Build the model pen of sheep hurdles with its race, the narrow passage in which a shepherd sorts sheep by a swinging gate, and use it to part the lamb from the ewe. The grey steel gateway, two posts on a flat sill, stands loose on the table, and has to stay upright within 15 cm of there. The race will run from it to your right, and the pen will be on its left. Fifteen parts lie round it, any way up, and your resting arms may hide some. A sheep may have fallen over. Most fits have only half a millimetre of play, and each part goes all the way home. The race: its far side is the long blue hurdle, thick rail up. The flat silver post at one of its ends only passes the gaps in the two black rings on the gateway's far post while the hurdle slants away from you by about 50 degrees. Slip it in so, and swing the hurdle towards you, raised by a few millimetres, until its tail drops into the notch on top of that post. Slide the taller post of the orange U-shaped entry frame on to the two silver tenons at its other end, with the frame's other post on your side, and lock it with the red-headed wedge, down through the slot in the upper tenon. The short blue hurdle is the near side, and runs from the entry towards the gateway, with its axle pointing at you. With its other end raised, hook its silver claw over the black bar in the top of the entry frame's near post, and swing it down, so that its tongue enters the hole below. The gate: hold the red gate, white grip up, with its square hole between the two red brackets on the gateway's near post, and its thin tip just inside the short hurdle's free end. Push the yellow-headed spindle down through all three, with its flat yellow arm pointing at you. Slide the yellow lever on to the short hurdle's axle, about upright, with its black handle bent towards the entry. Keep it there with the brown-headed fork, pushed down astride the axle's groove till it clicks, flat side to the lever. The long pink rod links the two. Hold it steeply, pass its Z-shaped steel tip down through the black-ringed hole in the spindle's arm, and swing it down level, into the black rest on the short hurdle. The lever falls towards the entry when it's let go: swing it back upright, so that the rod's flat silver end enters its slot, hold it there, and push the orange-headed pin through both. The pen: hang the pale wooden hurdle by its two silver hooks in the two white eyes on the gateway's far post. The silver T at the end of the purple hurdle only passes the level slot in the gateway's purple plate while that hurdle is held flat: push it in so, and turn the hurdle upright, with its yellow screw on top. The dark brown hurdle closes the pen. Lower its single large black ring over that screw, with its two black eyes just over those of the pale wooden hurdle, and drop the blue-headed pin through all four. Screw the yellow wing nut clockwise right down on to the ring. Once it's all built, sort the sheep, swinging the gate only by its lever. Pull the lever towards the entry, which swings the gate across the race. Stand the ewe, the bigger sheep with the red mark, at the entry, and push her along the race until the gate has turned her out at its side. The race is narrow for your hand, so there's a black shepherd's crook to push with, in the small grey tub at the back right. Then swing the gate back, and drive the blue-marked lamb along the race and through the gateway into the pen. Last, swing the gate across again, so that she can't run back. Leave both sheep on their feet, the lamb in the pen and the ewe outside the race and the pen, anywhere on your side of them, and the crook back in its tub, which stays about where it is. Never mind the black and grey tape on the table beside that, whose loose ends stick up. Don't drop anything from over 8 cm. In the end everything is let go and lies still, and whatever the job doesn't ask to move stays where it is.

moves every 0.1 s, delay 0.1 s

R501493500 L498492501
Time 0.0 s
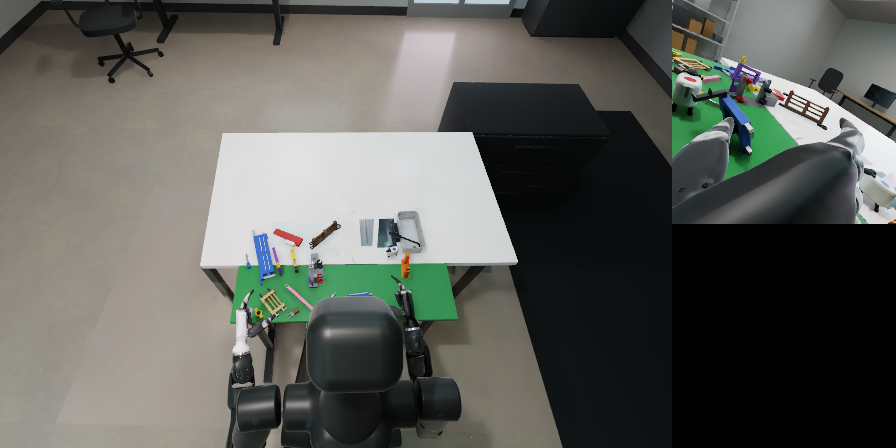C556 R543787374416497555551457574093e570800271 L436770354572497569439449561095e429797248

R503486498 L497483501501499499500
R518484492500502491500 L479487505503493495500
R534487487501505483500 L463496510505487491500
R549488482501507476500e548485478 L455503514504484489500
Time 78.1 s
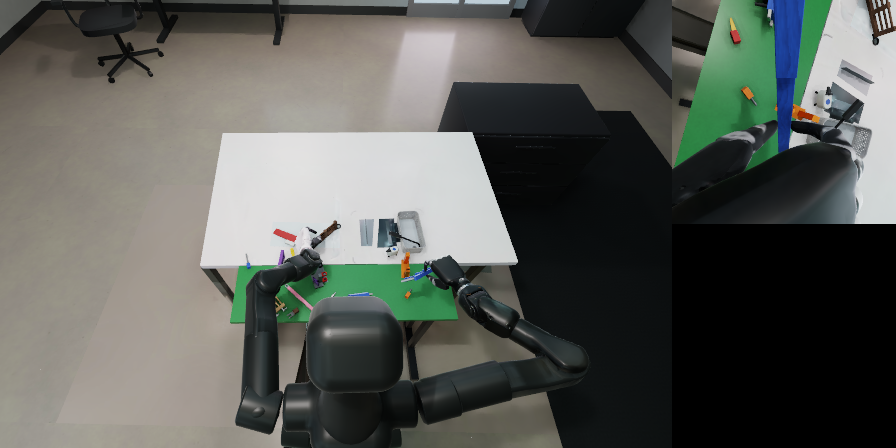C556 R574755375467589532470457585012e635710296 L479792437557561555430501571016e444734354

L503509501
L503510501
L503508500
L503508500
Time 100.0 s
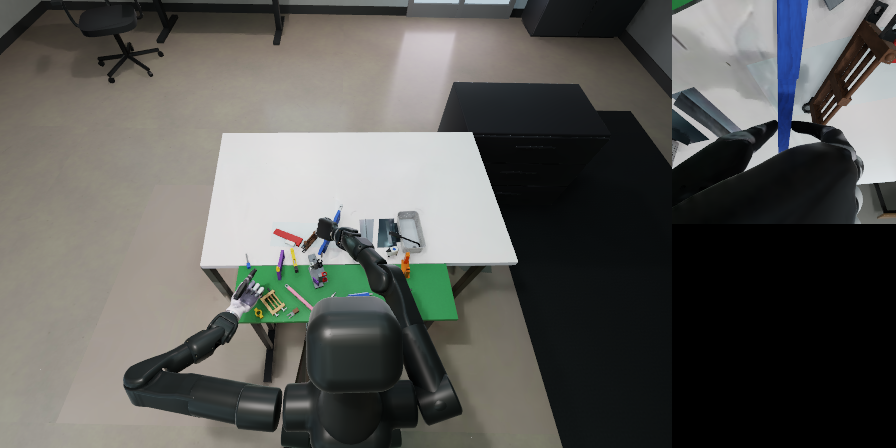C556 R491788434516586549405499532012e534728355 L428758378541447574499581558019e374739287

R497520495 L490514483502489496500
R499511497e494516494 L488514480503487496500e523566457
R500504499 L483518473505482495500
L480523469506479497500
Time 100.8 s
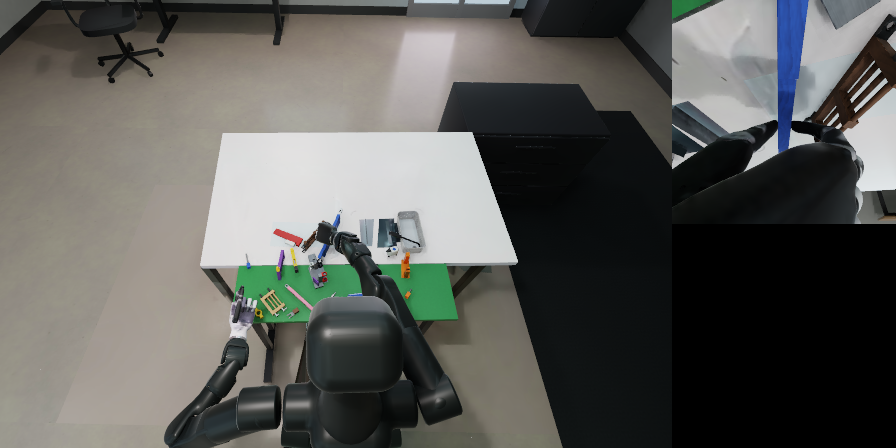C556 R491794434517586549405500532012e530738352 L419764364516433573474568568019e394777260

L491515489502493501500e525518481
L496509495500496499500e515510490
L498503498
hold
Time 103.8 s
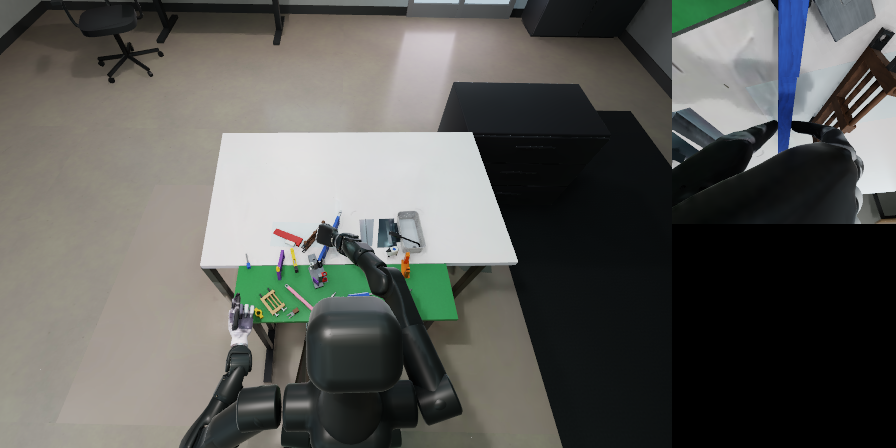C556 R491794431513587548405498531012e535730355 L415768360510431571467565568019e401783254

R500500498
R500499499
R500499499
R500500498
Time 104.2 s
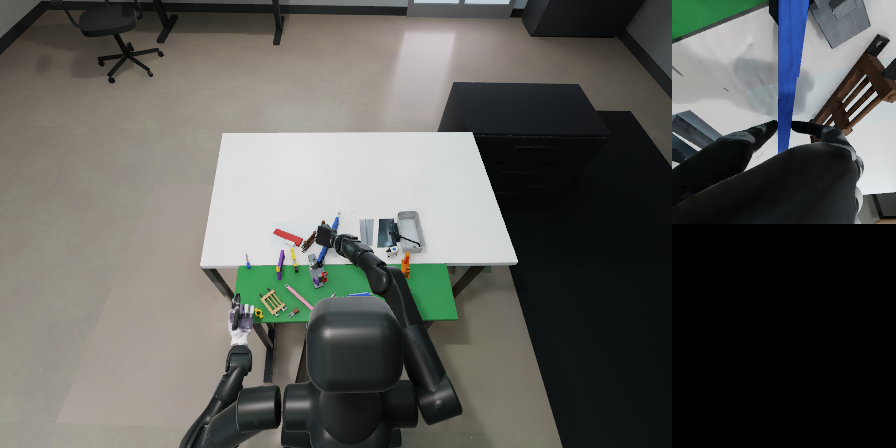C556 R490794430513587548405498530012e535729355 L415768360510431571467565568019e401783254

R500500497
hold
hold
R501499502
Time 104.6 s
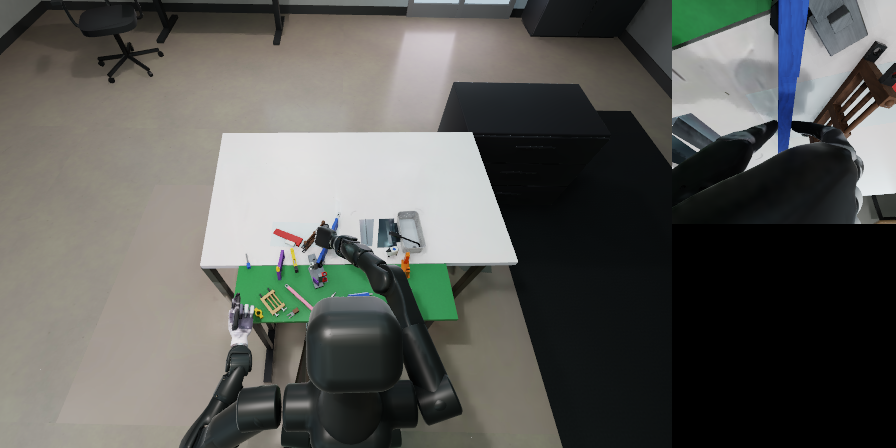C556 R489795429513587547405498530012e536727356 L415768360510431571467565568019e401783254

hold
hold
R500502499
R500502499
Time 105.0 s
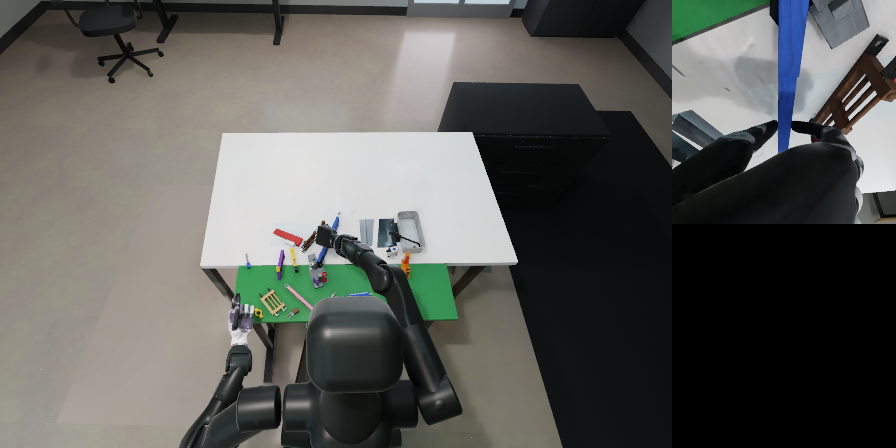C556 R490794430514587548405498531012e536727356 L415768360510431571467565568019e401783254

R500502499
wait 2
R500500499
R500499498
R499500497
R499498499
R499497499
R499497499
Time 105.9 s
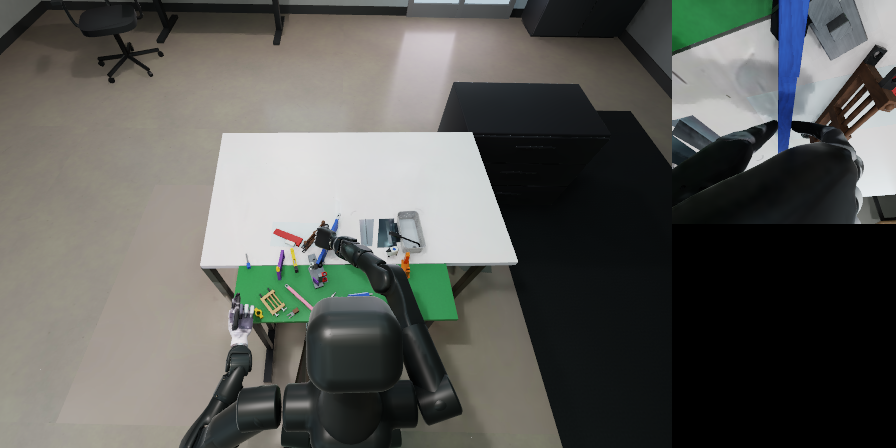C556 R489795428514587547405498531012e536727356 L415768360510431571467565568019e401783254

R499498499
R499498499
R499498499
R499497498500499500494
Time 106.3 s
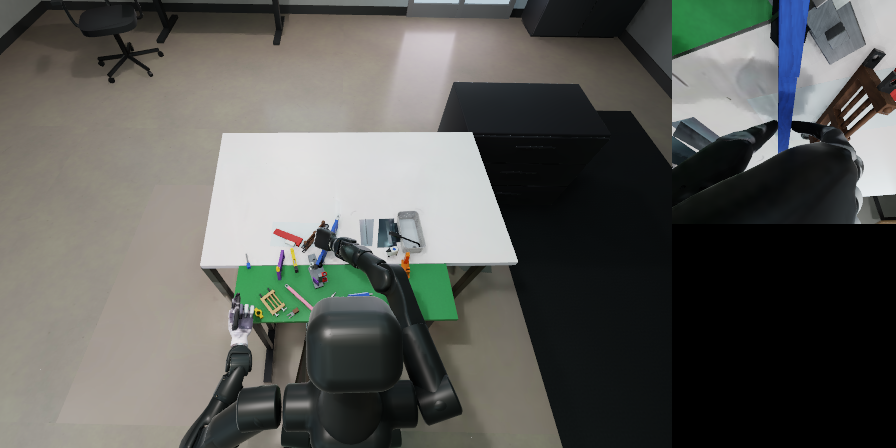C556 R489795427514587547405498531012e536726356 L415768360510431571467565568019e401783254

R499497499
R499498499
hold
hold
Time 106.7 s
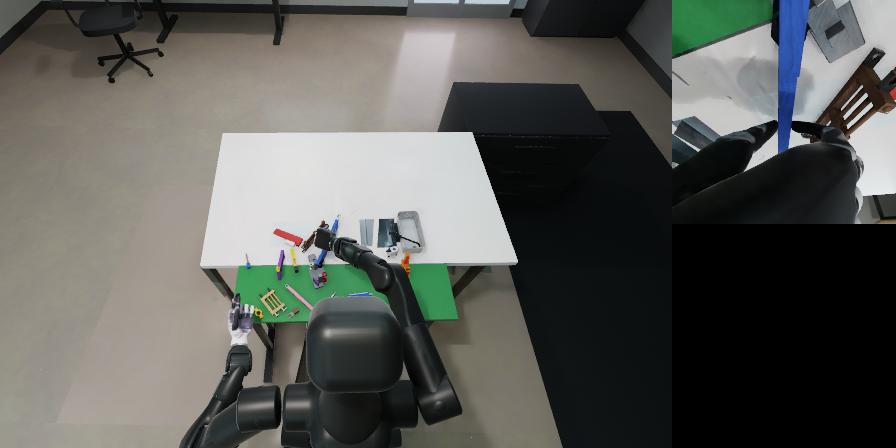C556 R489795427514587548405498531012e536725356 L415768360510431571467565568019e401783254

hold
R502499498500504501494
R504499496500508501494
R505499494500510501494
R505498495500510500494
R504498494499510500494
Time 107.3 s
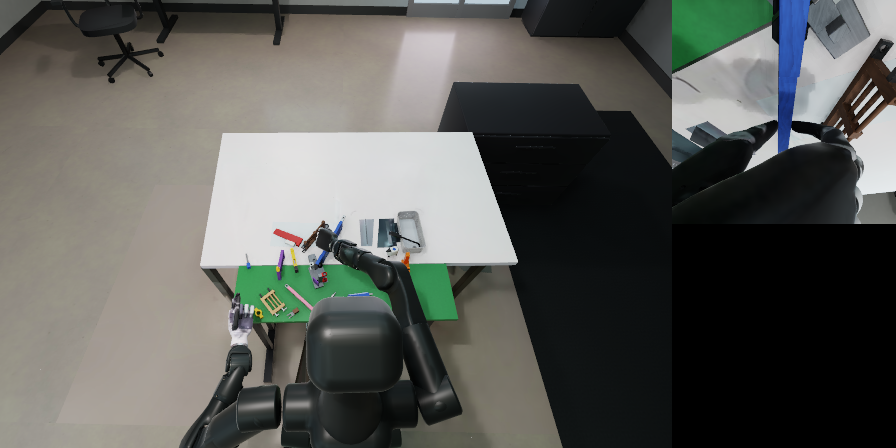C556 R491795426518587546409497541012e537723357 L415768360510431571467565568019e401783254

R503499494500510500494
R502500493500509500494
R501500492500509500494
R502500493500509500494
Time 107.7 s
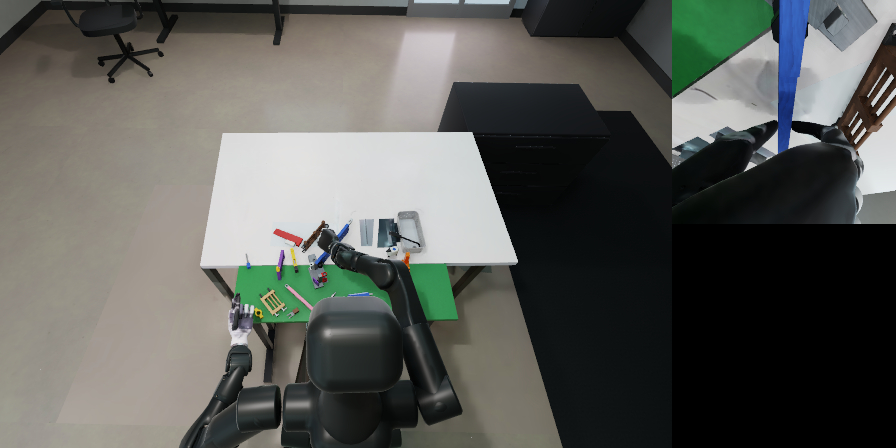C556 R494794425524587543415497553012e537721357 L415768360510431571467565568019e401783254

R502500493500510500494
R502500493500510500494
R502500494500509500494
R500497495502506498494
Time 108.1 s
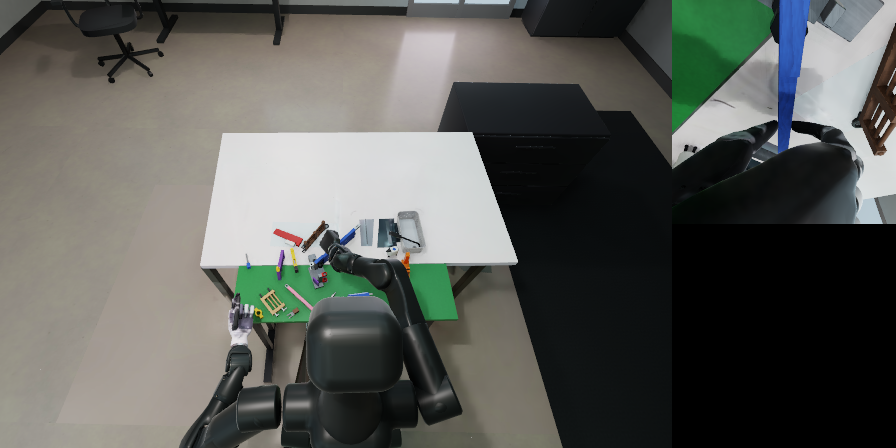C556 R497795423530588536427497568012e533718355 L415768360510431571467565568020e401783254

R498496496502504497494
R498496497502504497494
R500499496501506499494
R498499500502500497494
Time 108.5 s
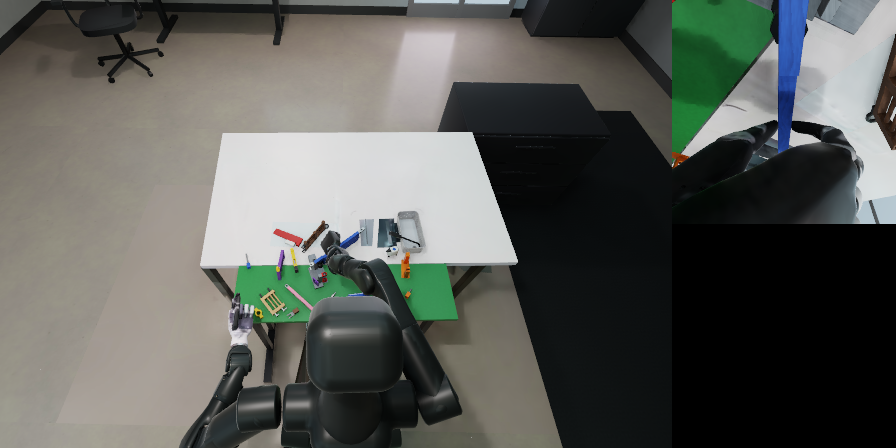C556 R498795421534588533435497576012e524715352 L415768360510431571467565568020e401783254

R497500504503495497494
R497502503502496498494
R497503501
R497504500500498500494
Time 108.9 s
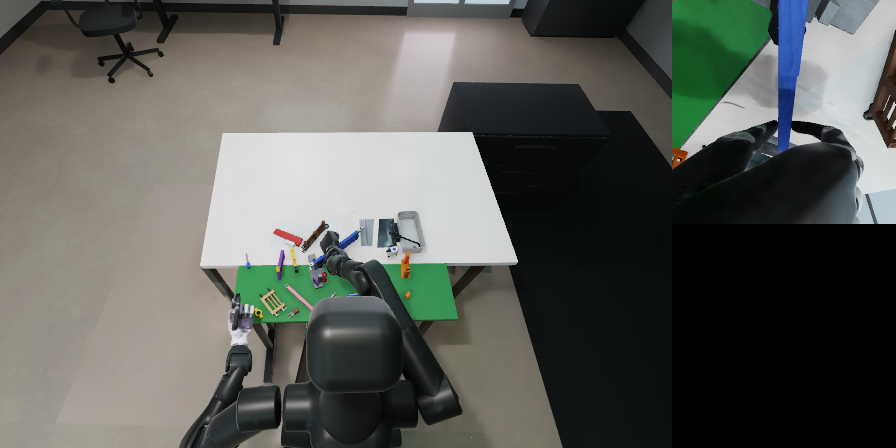C556 R497794421536586536433497574012e521715351 L415768360510431571467565568020e401783254

R497504499
R498503499
R498503499
R498503499
R498503499
R499502499
R498502499
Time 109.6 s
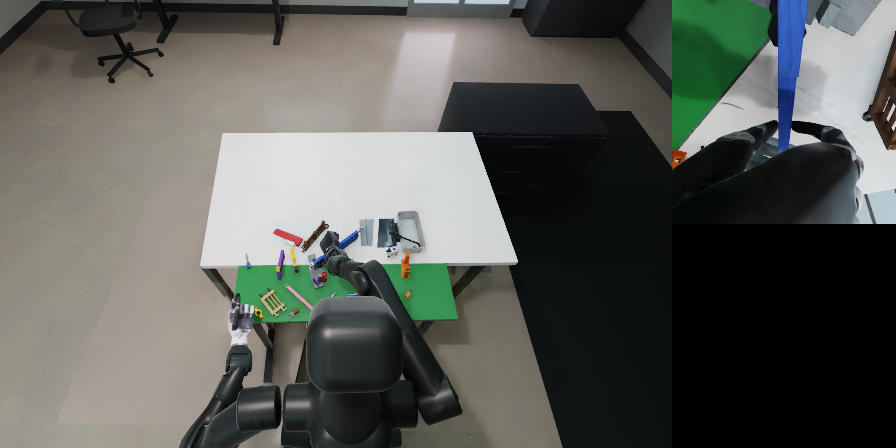C556 R497795422536586536433497574012e521715351 L415768360510431571467565568020e401783254

R498502499
R499502499
R499502499
hold
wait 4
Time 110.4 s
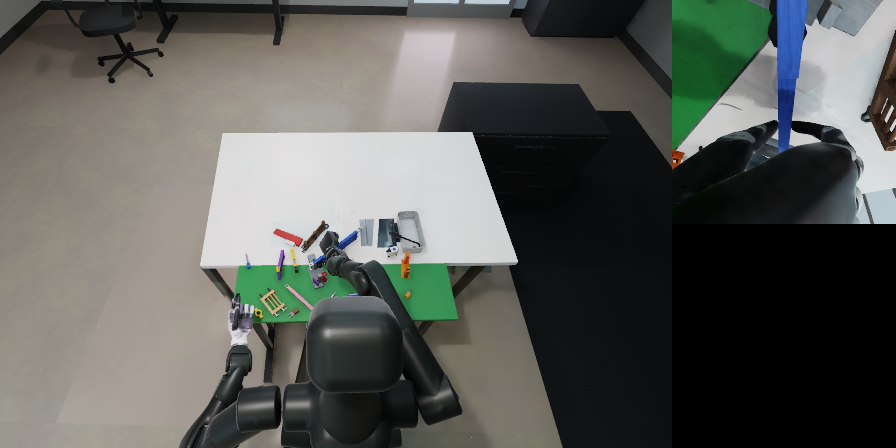C556 R497795422536586537432497573012e521716351 L415768360510431571467565568020e401783254

R500500500500500500520
R500500500500500500520
R500500500500500500513
R502499501
R503498502
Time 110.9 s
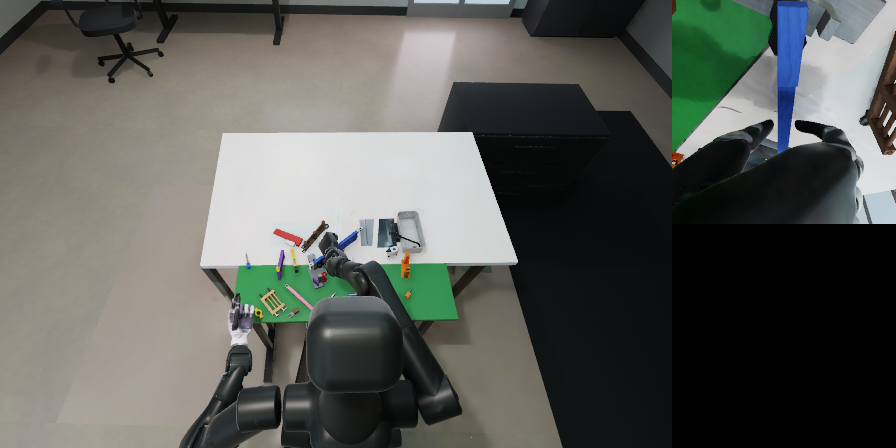C556 R496796421535586537432497573020e521716351 L415768360510431571467565568020e401783254

R502498502
R502499501
R500491499495498501500
R498482497490495502500
R498473500490494503500
R499469504491494503500e524478507
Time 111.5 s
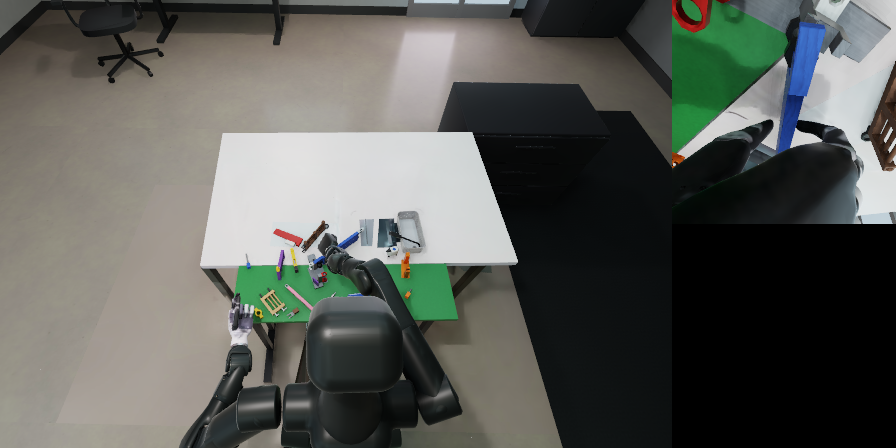C556 R495796418533590530428503570021e522713351 L415768360510431571467565568020e401783254

R500479504495497502500e519488506
R502489505499502503500
R502497502
hold
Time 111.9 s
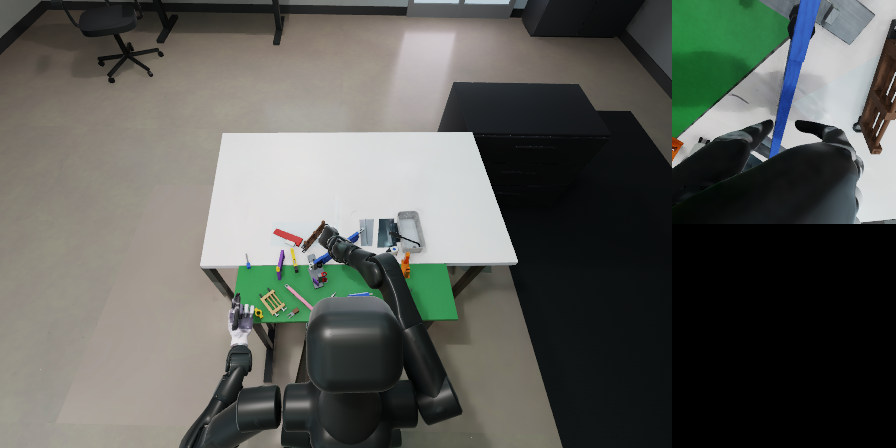C556 R495788420529592525425506566021e529708353 L415768360510431571467565568020e401783254

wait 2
R503500501498502503500
R505501503496503505500
R508499506495504508500
R512498509495506509500e528508509
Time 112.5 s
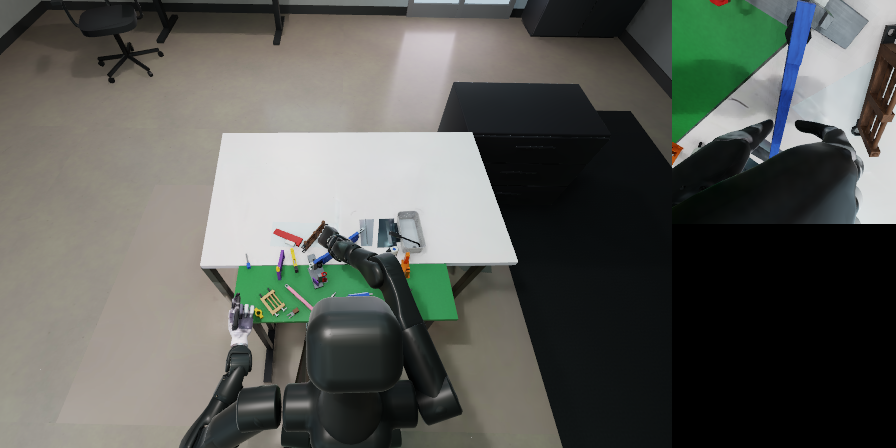C556 R494787419527594522425506566021e529708353 L415768360510431571467565568020e401783254

R515497511493507512500e534512510
R518498512491509515500
R521498514491508513500
R518499512492507512500
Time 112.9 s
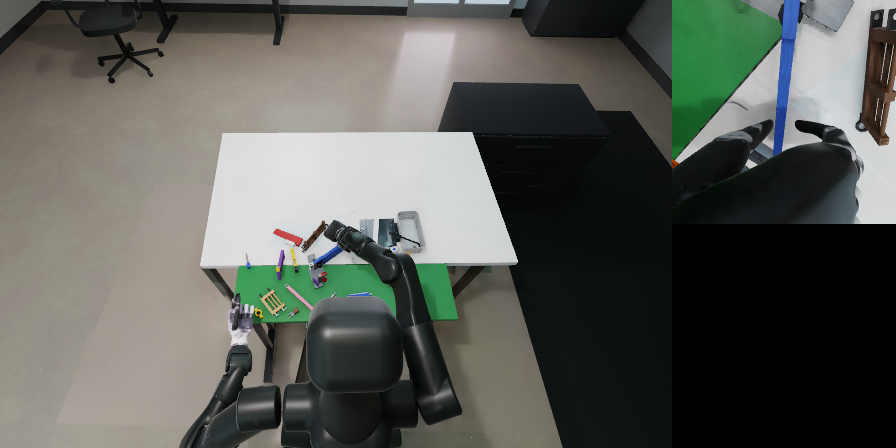C556 R499785423512599510431501572021e540711357 L415768360510431571467565568020e401783254

R512500508496505508500
R510502506496504506500
R508501505496504506500
R506501505497503505500
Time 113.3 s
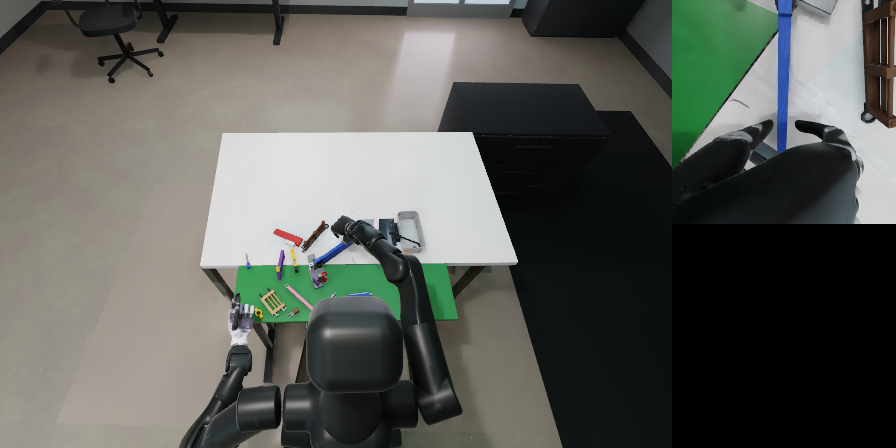C556 R503784426502600503435499576021e545715358 L415768360510431571467565568020e401783254

R504505501
R501508500500500500500
R499510499
R499510500
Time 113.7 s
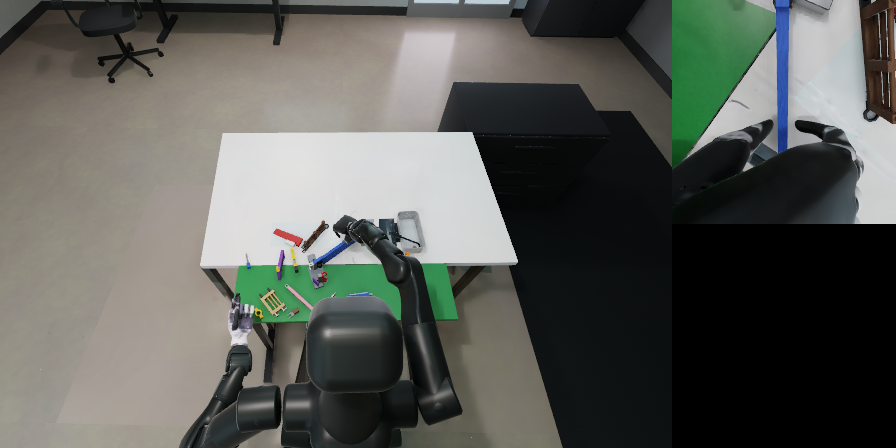C556 R504786427499600501436499577021e546717358 L415768360510431571467565568020e401783254

R500507500
R501504500
R502502500
R502502501
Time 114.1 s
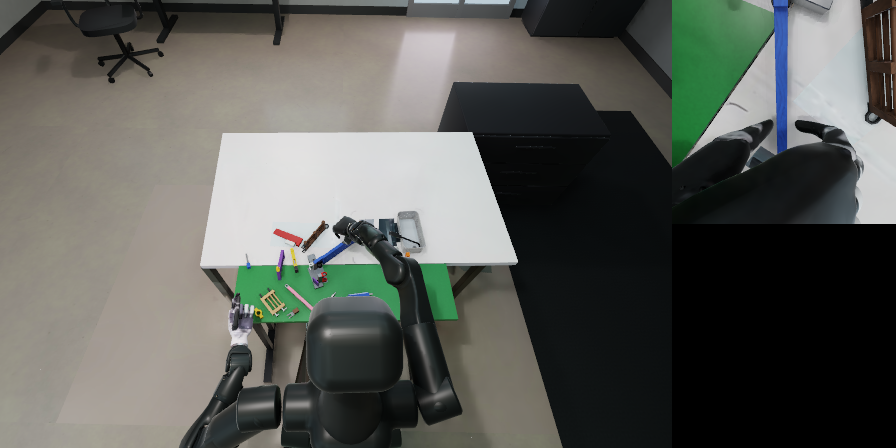C556 R503787427499600501437499577021e545719358 L415768360510431571467565568020e401783254

R502501501
hold
hold
hold
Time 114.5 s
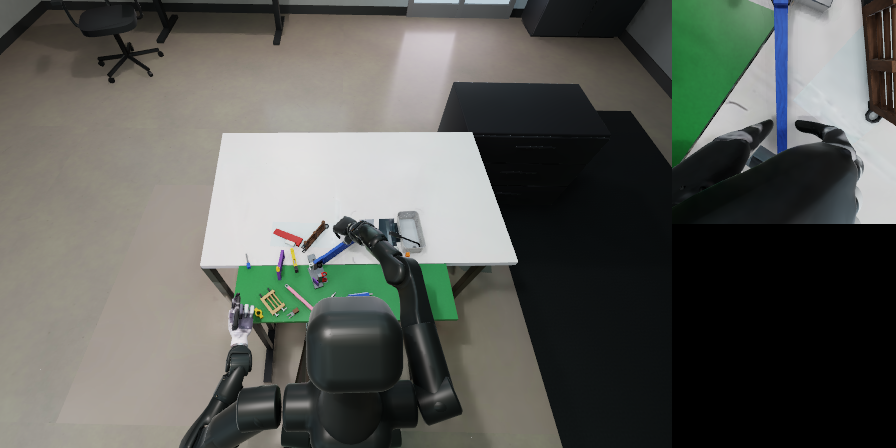C556 R504787427499600501437499577021e545719358 L415768360510431571467565568020e401783254

R500503500
R500506500
R500508499
R500509499
R499509499
R499508499
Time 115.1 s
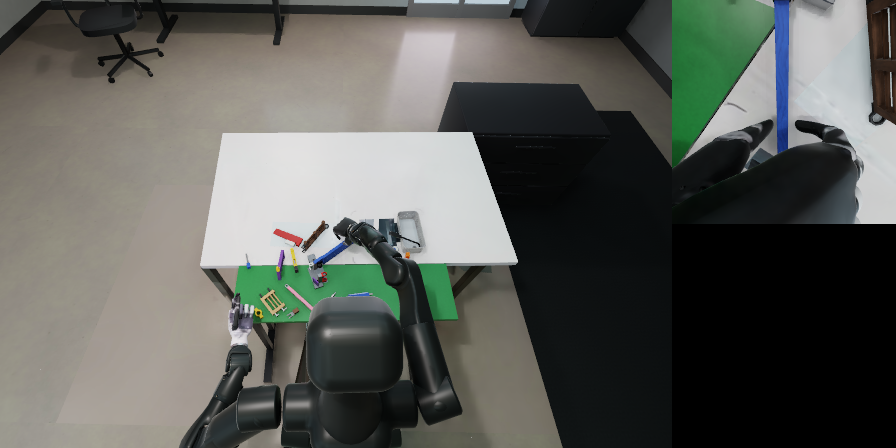C556 R504790427499600501437499577021e545721358 L415768360510431571467565568020e401783254

R499508499
R500509499499499500500
R500509499
R500510498
